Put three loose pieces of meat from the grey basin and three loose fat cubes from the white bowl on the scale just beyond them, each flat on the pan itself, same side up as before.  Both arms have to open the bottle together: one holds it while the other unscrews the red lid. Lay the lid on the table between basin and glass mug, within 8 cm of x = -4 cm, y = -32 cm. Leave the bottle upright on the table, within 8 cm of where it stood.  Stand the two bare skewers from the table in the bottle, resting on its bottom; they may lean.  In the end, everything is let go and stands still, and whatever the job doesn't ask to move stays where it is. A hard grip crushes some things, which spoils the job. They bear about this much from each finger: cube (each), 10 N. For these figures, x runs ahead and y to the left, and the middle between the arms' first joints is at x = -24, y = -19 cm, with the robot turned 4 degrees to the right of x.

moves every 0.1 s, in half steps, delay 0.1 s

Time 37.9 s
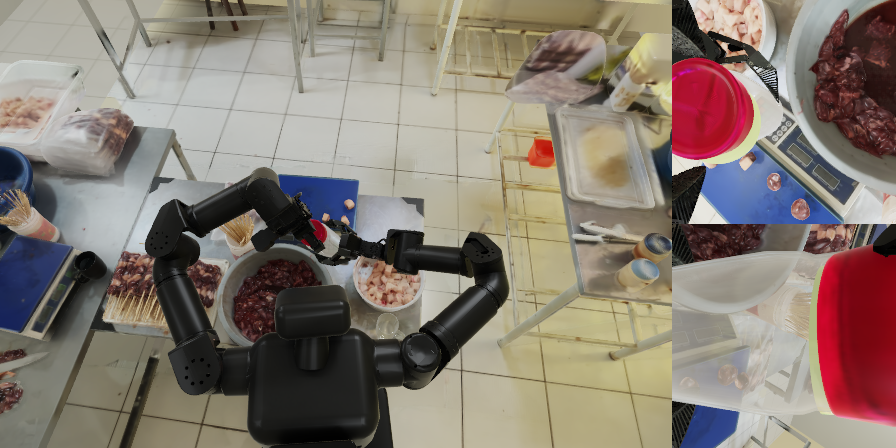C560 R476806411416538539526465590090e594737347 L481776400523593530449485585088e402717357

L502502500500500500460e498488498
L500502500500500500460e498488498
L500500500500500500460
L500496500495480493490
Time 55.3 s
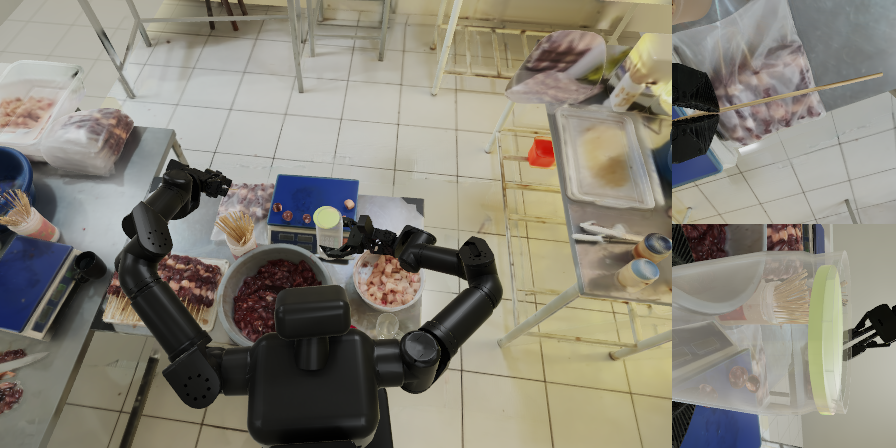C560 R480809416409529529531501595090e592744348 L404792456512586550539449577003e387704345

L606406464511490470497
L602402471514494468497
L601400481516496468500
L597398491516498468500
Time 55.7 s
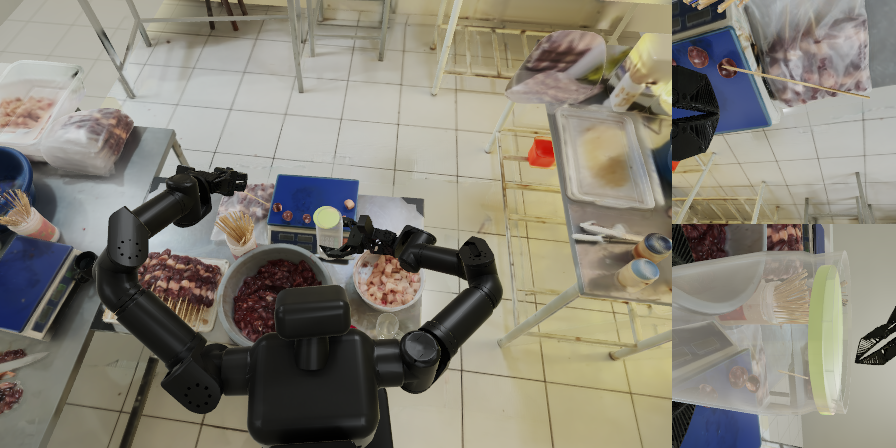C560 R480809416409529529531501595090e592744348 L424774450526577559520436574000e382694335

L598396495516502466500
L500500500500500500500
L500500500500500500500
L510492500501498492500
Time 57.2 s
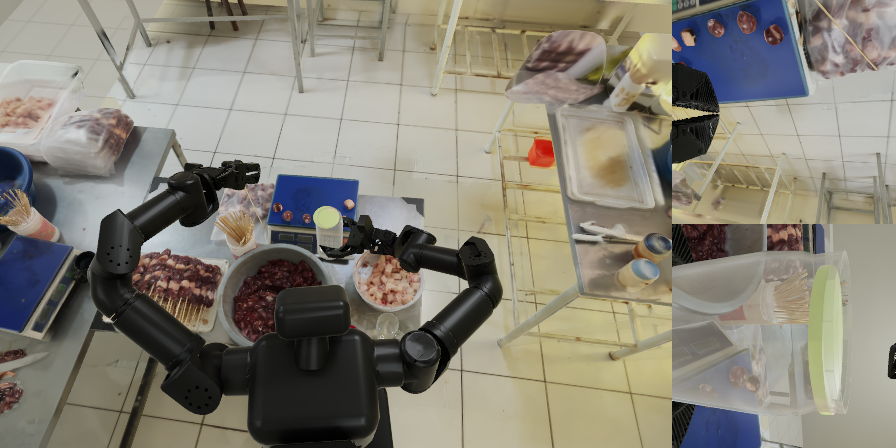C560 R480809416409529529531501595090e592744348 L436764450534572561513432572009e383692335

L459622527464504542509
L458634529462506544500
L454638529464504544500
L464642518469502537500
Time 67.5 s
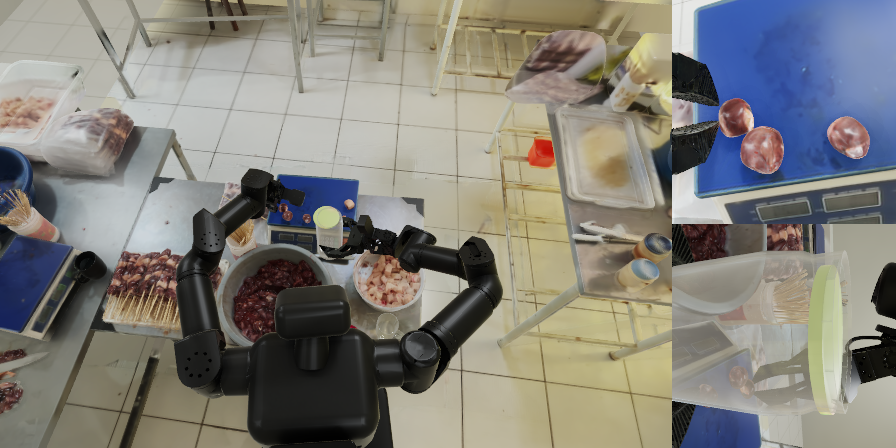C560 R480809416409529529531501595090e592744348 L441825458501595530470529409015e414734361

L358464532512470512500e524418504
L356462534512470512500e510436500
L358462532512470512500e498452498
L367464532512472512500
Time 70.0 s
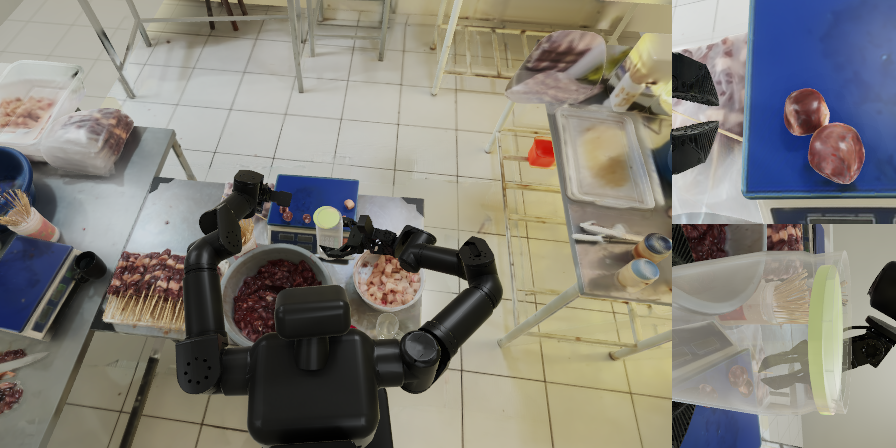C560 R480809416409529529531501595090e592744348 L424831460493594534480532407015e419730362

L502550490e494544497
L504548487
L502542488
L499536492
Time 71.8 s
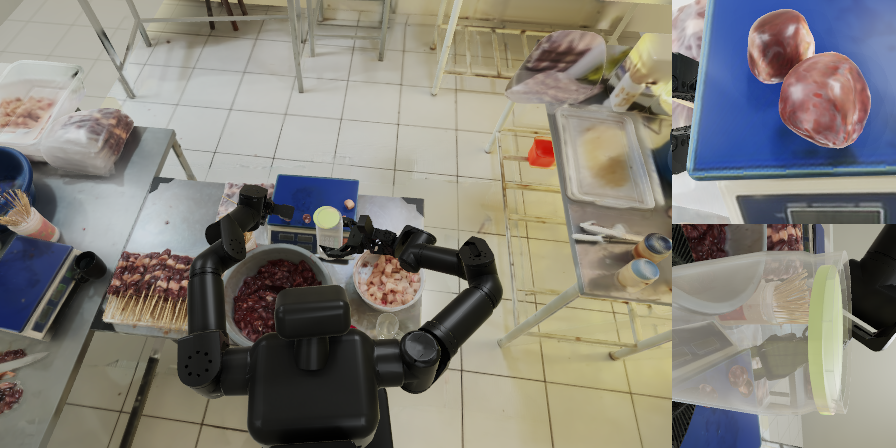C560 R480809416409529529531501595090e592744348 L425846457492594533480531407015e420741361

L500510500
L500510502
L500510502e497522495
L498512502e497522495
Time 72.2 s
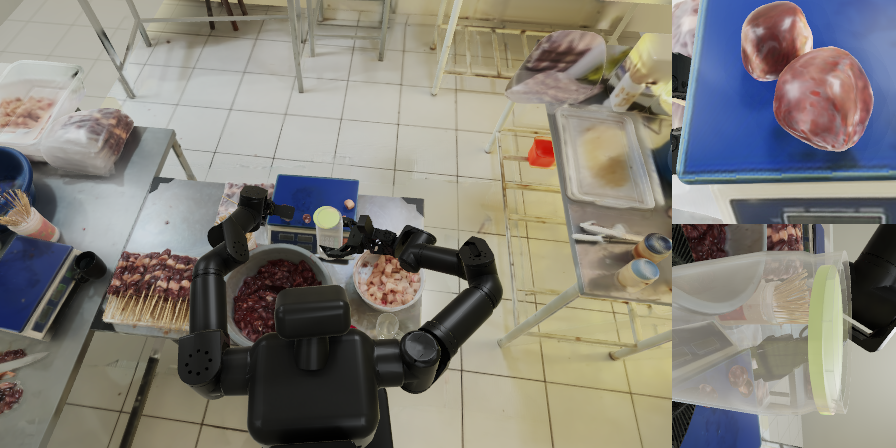C560 R480809416409529529531501595090e592744348 L425848458492594533479531407016e421744361

L502514500
L500508500
L500500500
L500500500
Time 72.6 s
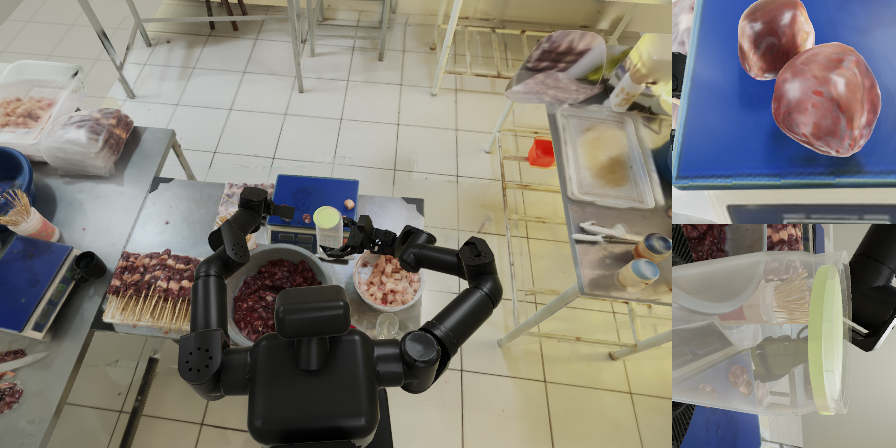C560 R480809416409529529531501595090e592744348 L425849458492594533481531407016e422747360

hold
hold
hold
hold
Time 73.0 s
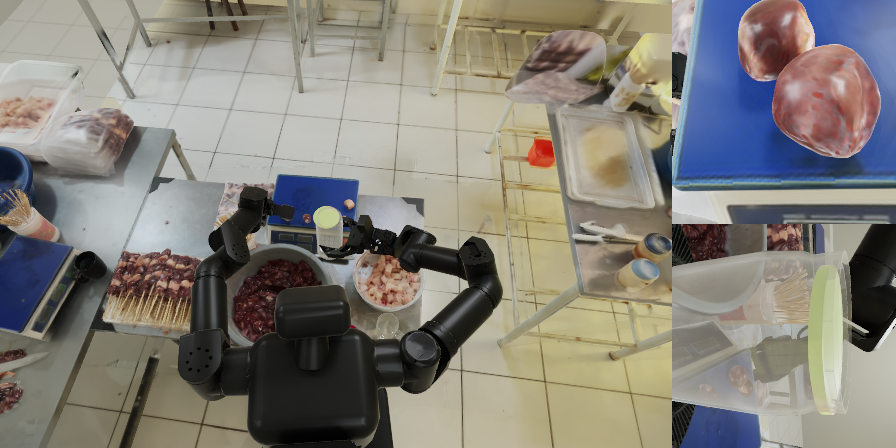C560 R480809416409529529531501595090e592744348 L425849458492594533481531407016e422747360

L500502500500500500483
L500502500500500500483
L500502500500500500489
hold
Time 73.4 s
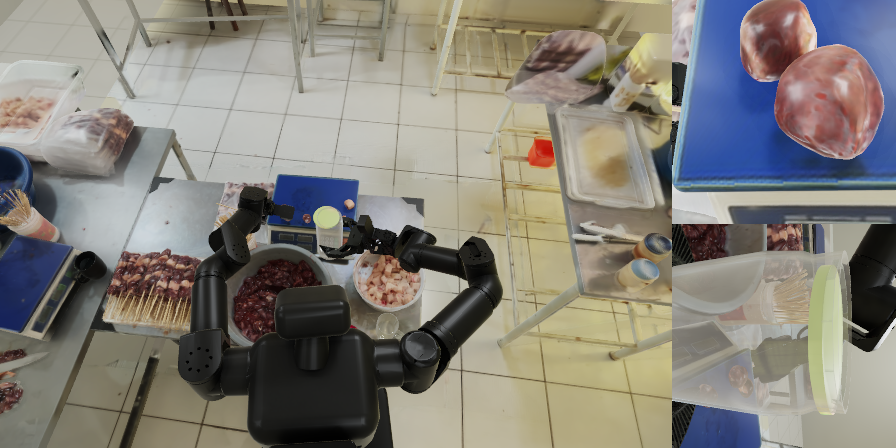C560 R480809416409529529531501595090e592744348 L425849458492594533481531407004e422748360

hold
hold
hold
L495488503500508502496
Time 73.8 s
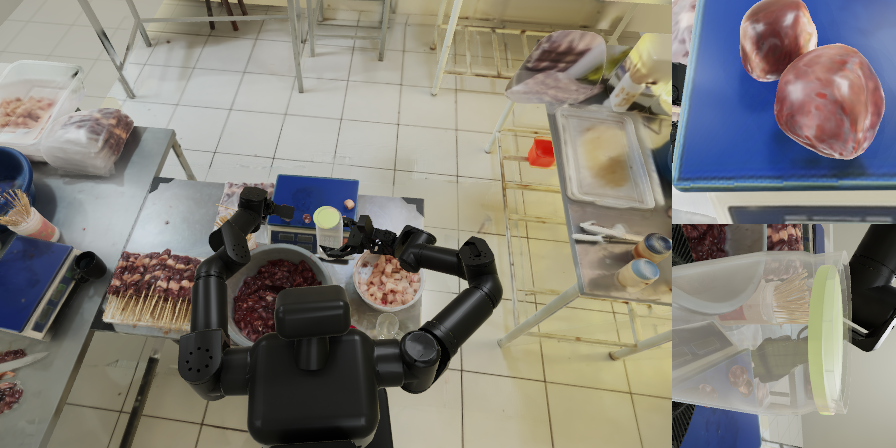C560 R480809416409529529531501595090e592744348 L425849458492594533481531407004e422747360

L491474507499516506497
L484452511498526510497
L477436518500532512497
L468424523500526510497
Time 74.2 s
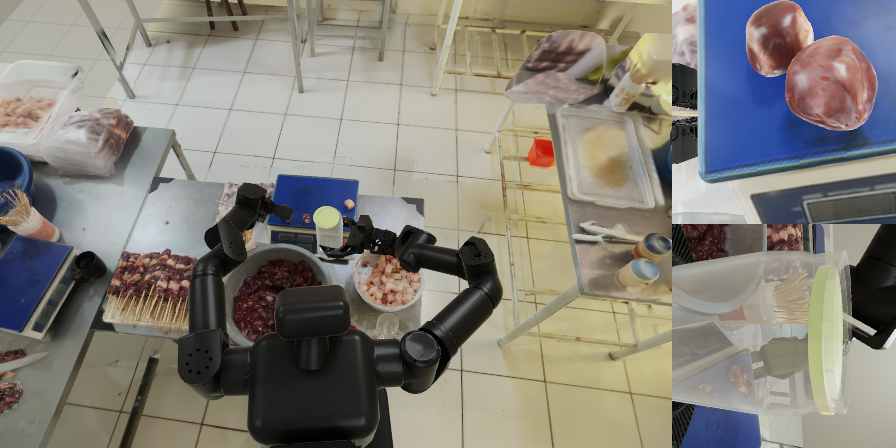C560 R480809416409529529531501595090e592744348 L424844459493594533465529411003e420744361

L463420524500518510497
L468430523501508506497
L472442520
L481466513
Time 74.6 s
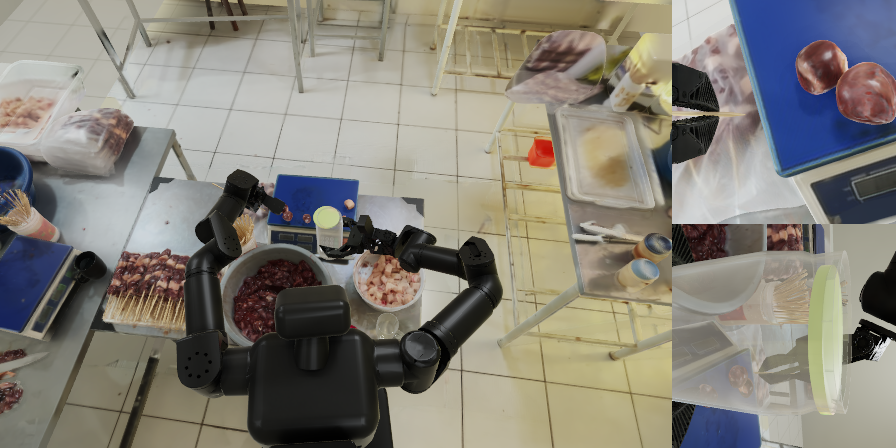C560 R480809416409529529531501595090e592744348 L420831462493594532454526415003e417738361

L488482508e488494498
L493492503e488496498
L498496502
L495496503
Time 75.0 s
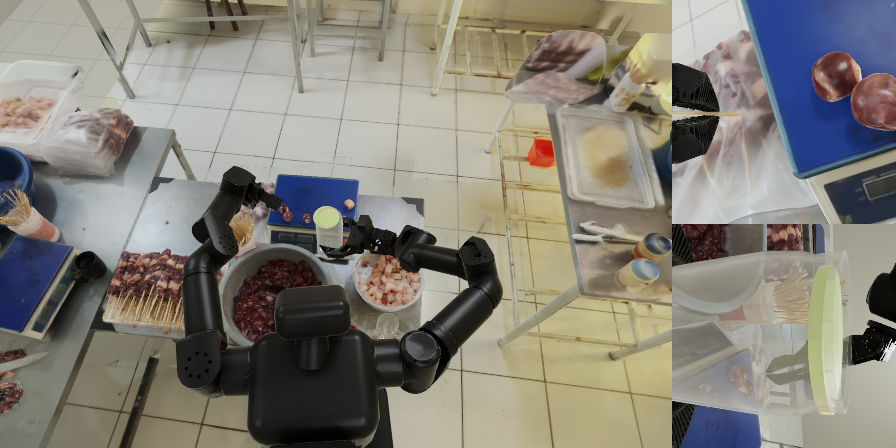C560 R480809416409529529531501595090e592744348 L419828463493594533454526415003e416738361

L493496503
L498498502
hold
hold
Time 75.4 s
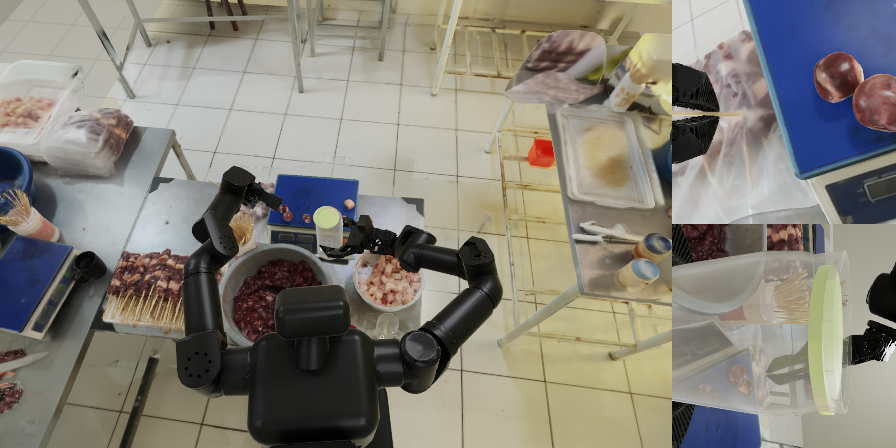C560 R480809416409529529531501595090e592744348 L418828463492594533454526415003e416738361

hold
hold
L505470497503496494498
L511440494506494489497
L533400487514490476497
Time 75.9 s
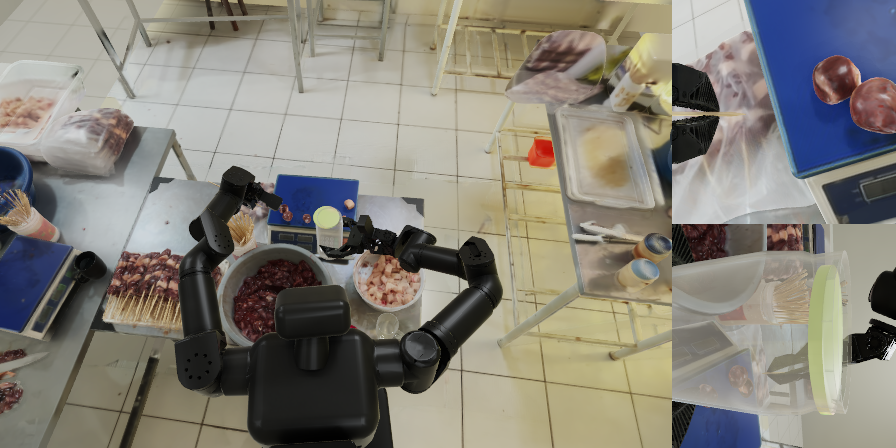C560 R480809416409529529531501595090e592744348 L419826462494594534457528414003e412733360

L550382480518486467497
L562374468517486458497
L566376469518486456497
L567384463514486456497
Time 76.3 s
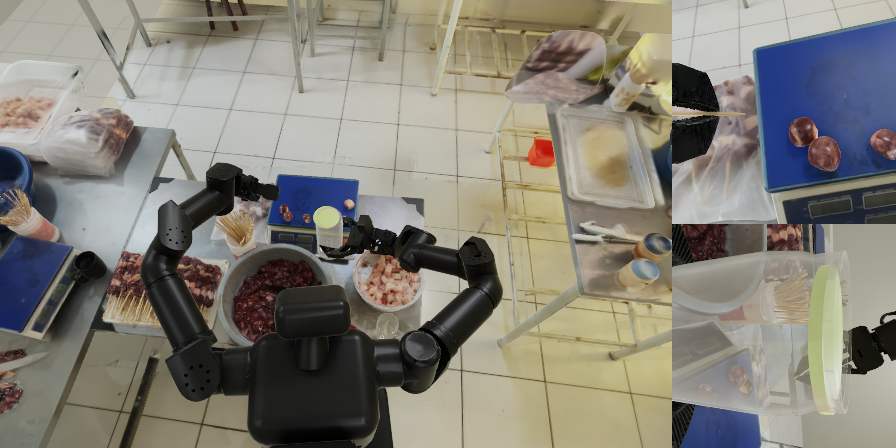C560 R480809416409529529531501595090e592744348 L428804458512589545476546415003e395714353

L570386461510488453497
L568386461508490453497
L565386463508488455497
L561382466513486458497
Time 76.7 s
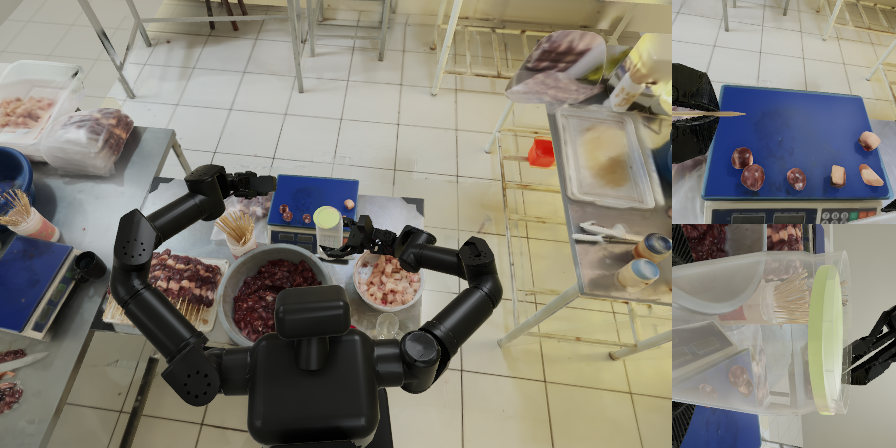C560 R480809416409529529531501595090e592744348 L441782450535578553501556417003e381708342

L558378472517484460497
L551376474517480460497
L549374476519478461497
L552378470513484460497
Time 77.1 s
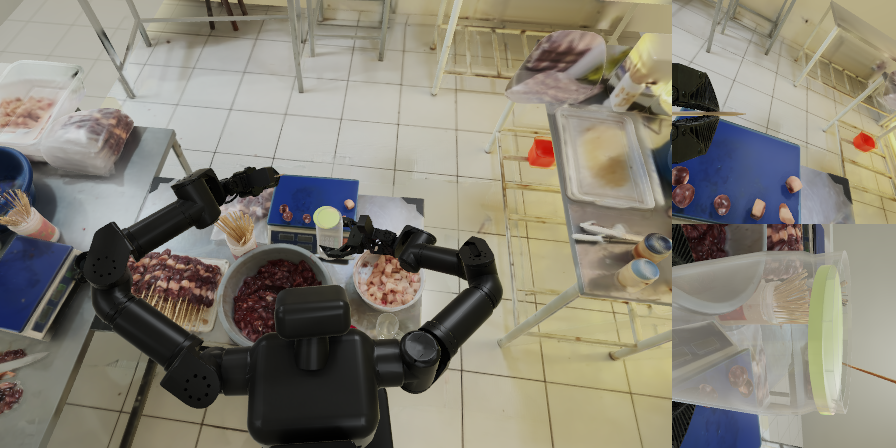C560 R480809416409529529531501595090e592744348 L452758445547558566530560426003e374706333

L559382464505492458497
L564392456498502455497
L572400448492512452498
L575412440485520449497
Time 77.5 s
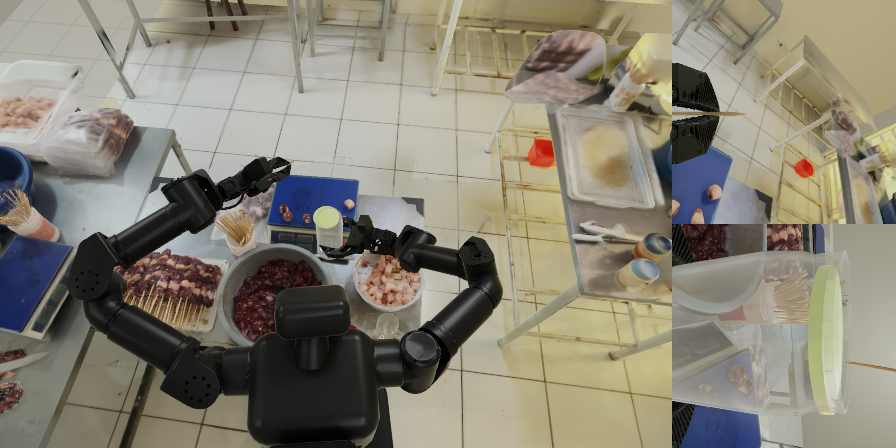C560 R480809416409529529531501595090e592744348 L465735437560541569550547428003e370706328

L578422435479524448497
L576434434477528445497
L574442434477530445498
L560468448480524454497
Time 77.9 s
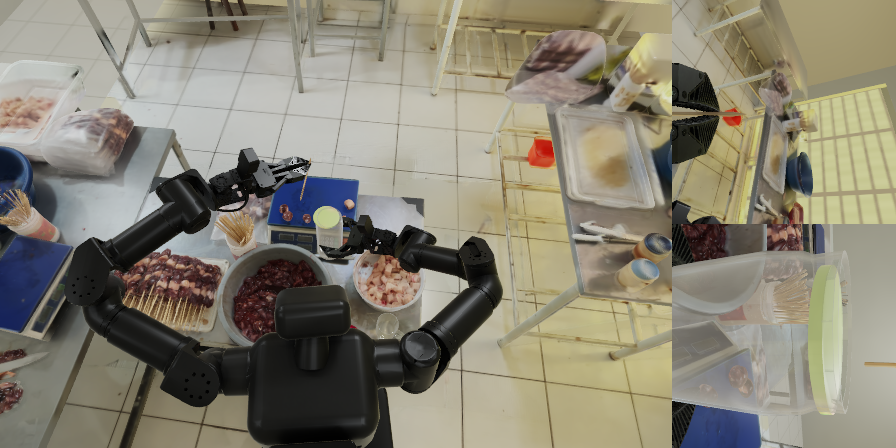C560 R480809416409529529531501595090e592744348 L482719422584521549547515413003e368710328

L550484456484520463497
L529500475489512480497
L512506492497504495498
hold
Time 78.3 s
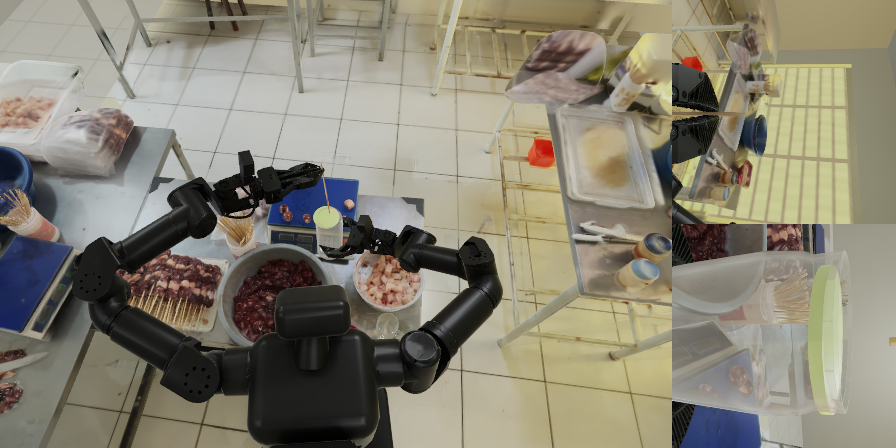C560 R480809416409529529531501595090e592744348 L490716415592507538538497408003e368715330

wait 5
L500534500
L502570500498500498498
L500618498494500499497
L500640498
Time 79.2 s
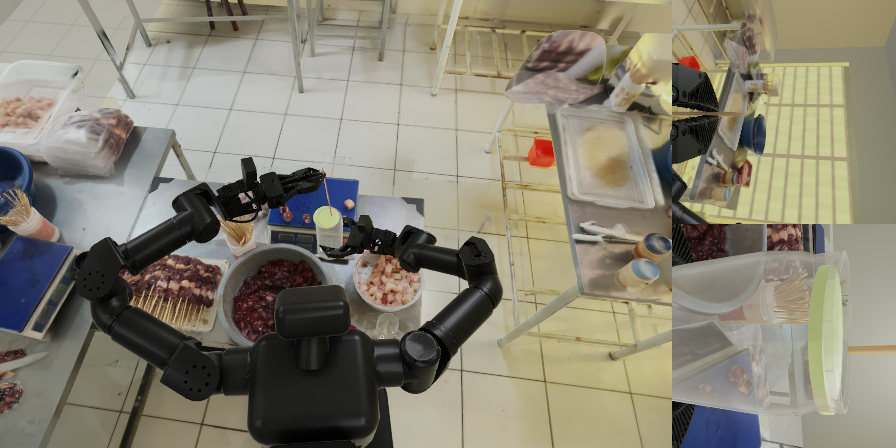C560 R480809416409529529531501595090e592744348 L491724415593505537538499407003e368718331

L501650496
L501650494
L501644496
L501638496
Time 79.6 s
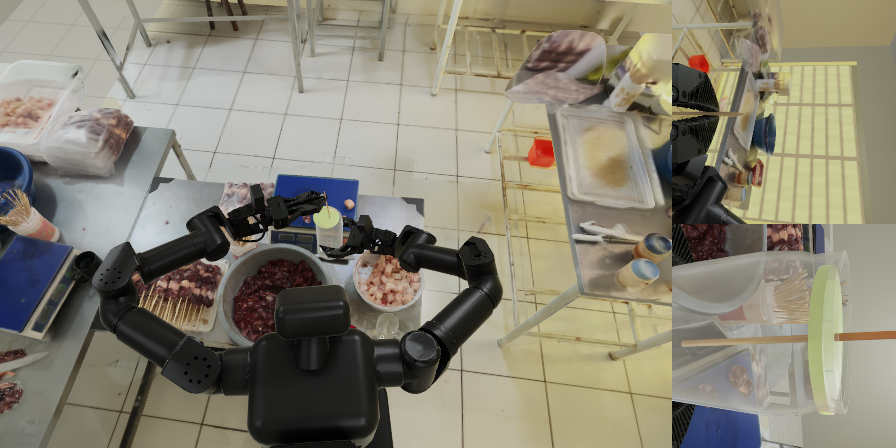C560 R480809416409529529531501595090e592744348 L491750414593505537537498407003e369729333

L500604498
L500576498
L500536502498498500514
L498518500498498502511
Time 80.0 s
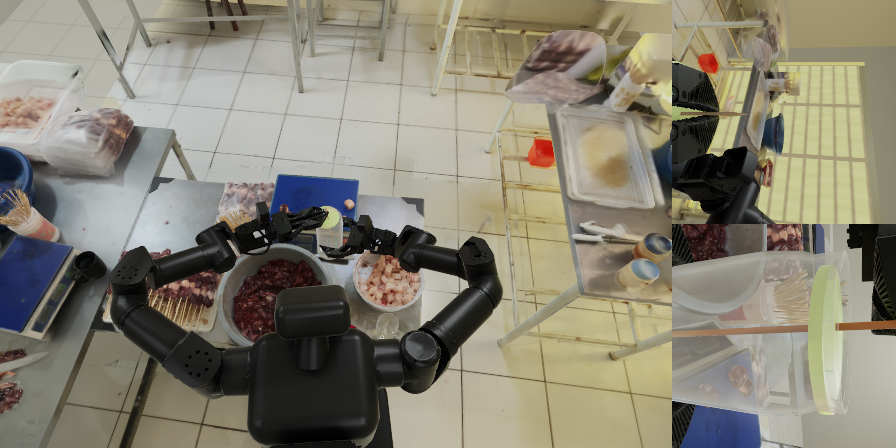C560 R480809416409529529531501595090e592744348 L492768414593506537538497407003e371736335

L498504500500500500509
hold
L498504502
L498504502
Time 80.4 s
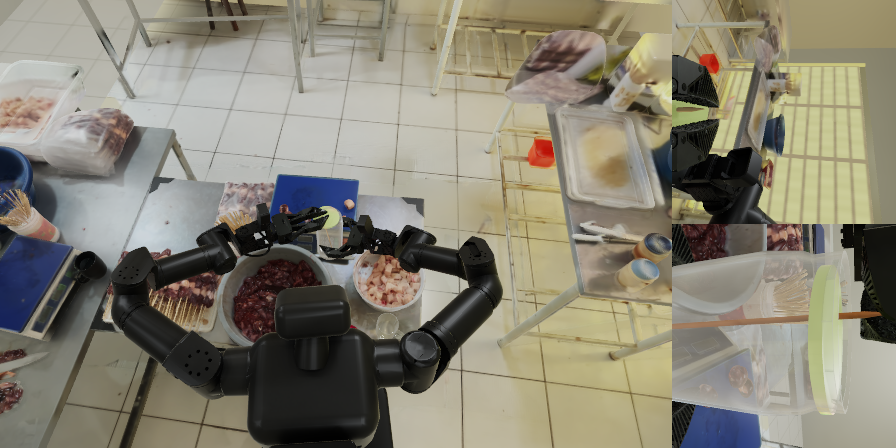C560 R480809416409529529531501595090e592744348 L492769414592506538538497408013e371737335

hold
hold
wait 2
R529490509500510500490 L500476500
R556478518500520500490 L498450498
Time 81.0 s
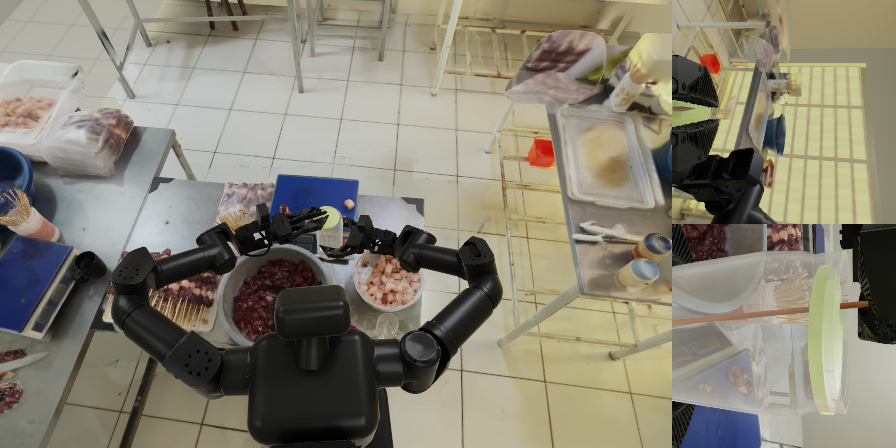C560 R481808417409529530532501595090e593743347 L491769414592506538538496408013e371737335

R598466531500534500490 L473424489
R621456539500542500490 L447414481
R633462550500546500490 L421428474
R630468557502548500490 L414442469
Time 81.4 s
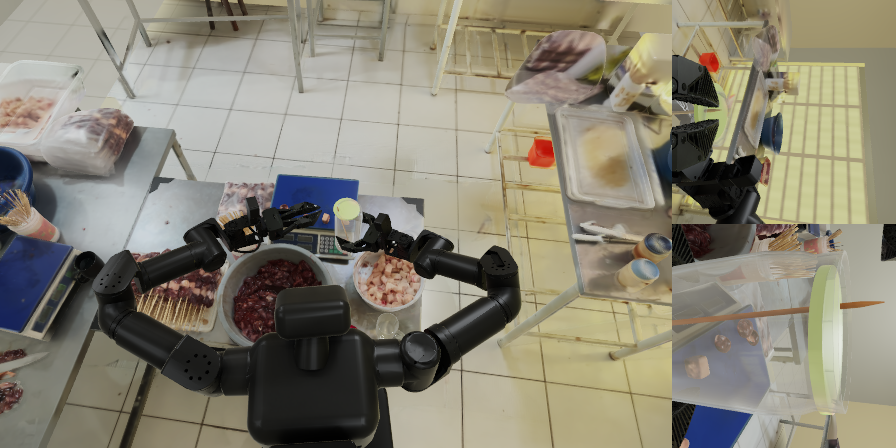C560 R500802424420529552554501584090e602739337 L484757410593506537537496407013e365731328

R624494566500548500490 L426462473
R617514571500546500490 L443470480
R606544579500544500490 L471484489
R597566582500540500490 L490490498
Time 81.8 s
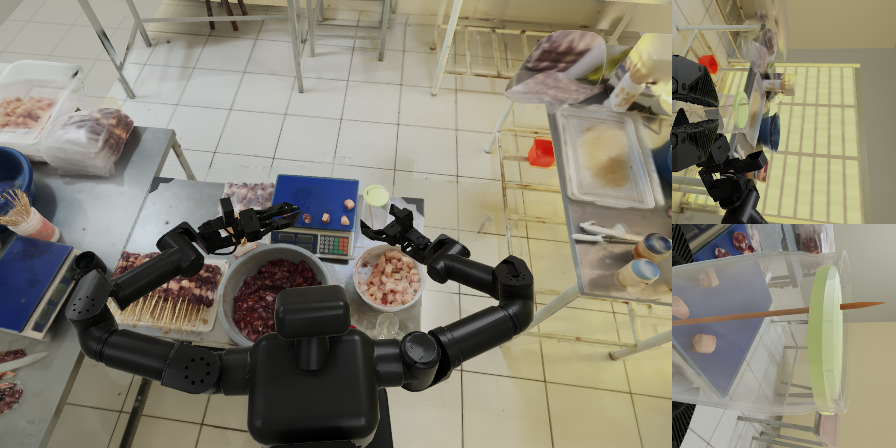C560 R526801439442528576580500560090e606738331 L471750405593506537538496407013e359729315

R586578580498538500490 L500496498
R582580579498540500490 L500496500
R579582573498540500490 L500496500
R579588569498540500490 L500496500
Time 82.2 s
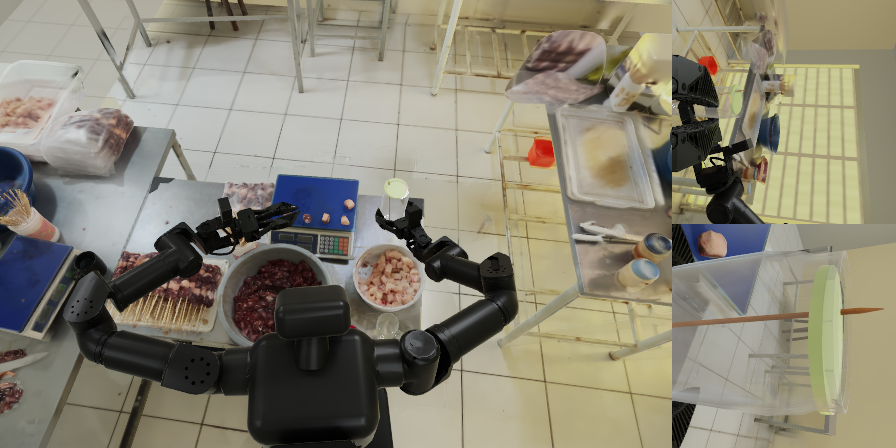C560 R546815456468528590594501534090e600746338 L471750405592506538538496408013e358729314

R559584547498530498490
R536576527500520498490
R514560511500510500490 L500500498
R506548503
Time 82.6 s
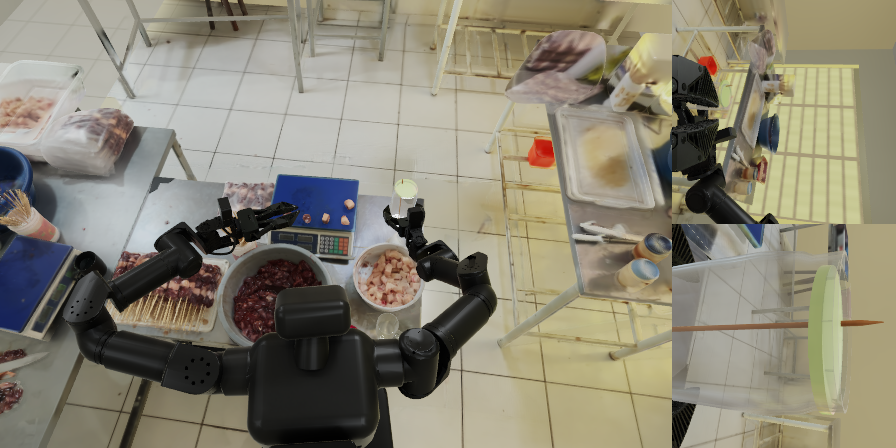C560 R557829465486528595599500514090e590756344 L471750405592506538538497407013e358729314

R498526500500502500514
R500510500500502500505 L498500502
R498504500
R498506498
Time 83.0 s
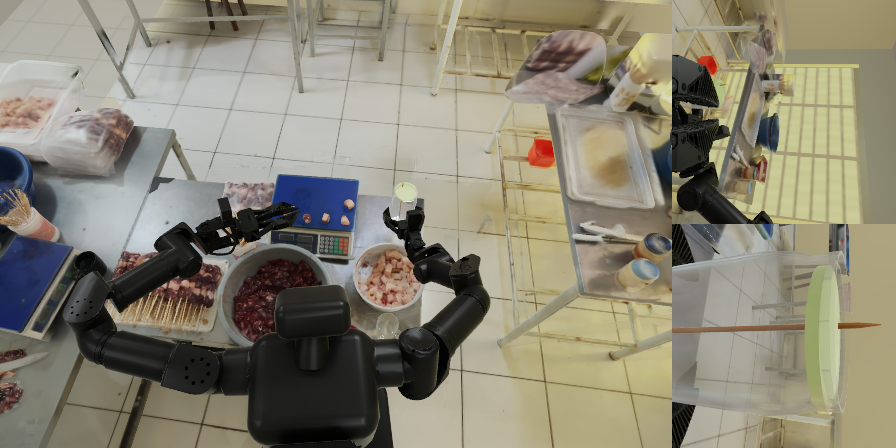C560 R558833466488528595599501513092e587760344 L471750405593506538538496407013e358729314

R499508496
R499508496
R499508496
R500506498
R500504498
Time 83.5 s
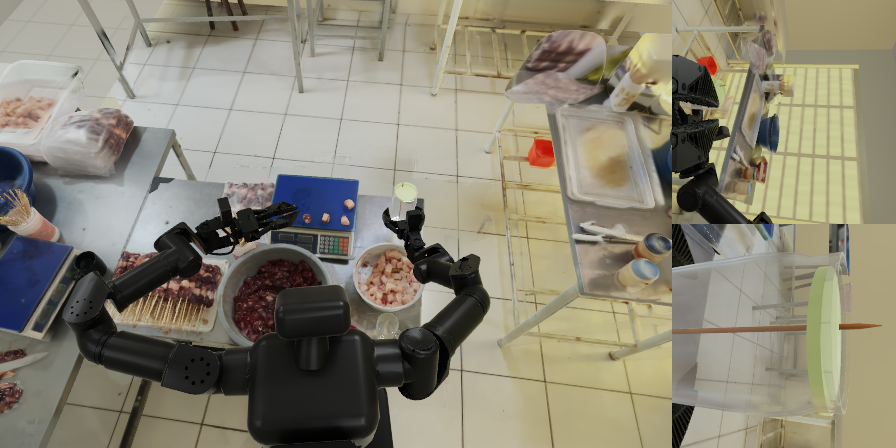C560 R558833465488528595599501513094e587760344 L471750405592506538538497408013e358729314

hold
hold
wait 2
R502494476
R506486452
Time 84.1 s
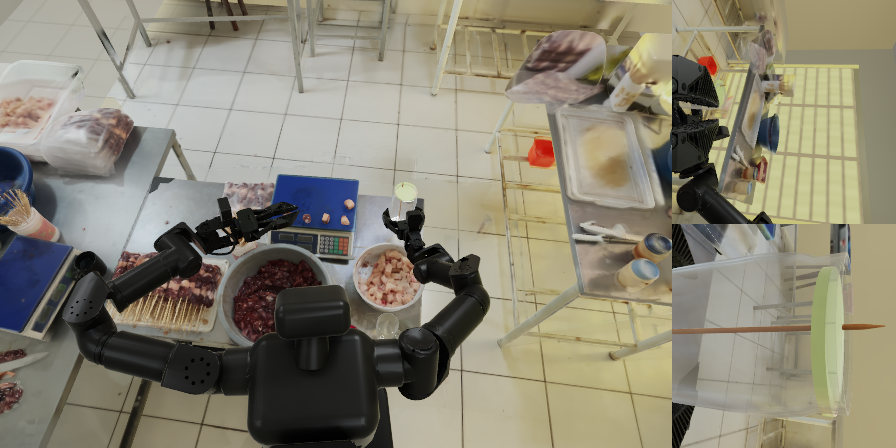C560 R558834464488529595599500513094e589759343 L471750405592506538538497407013e358729314

R512472419500502502500
R514460395499504506500
R500458396490518525460
R485456412481532541460
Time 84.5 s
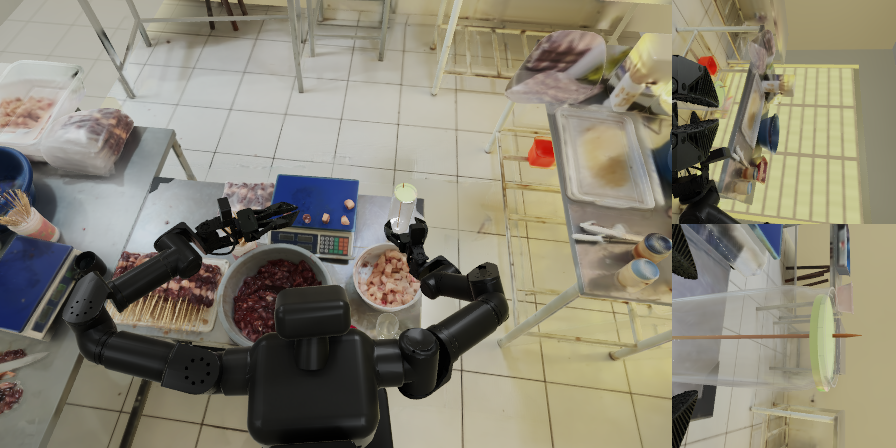C560 R559830447490531595600504509092e598753336 L471750405592506538538497407013e358729314

R454454447477536553460
R449458477476542555460
R437456491473544550460
R429460490469544547465
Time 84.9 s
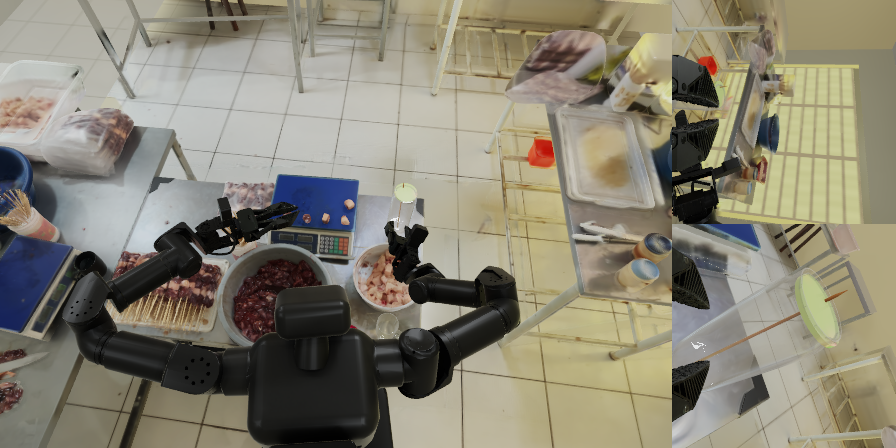C560 R553824436505548588590536475043e602749333 L471750405592506538538497407013e358729314

R430452496465546540477
R432452496458548533489
R431444502458548529500
R432446504459546527500
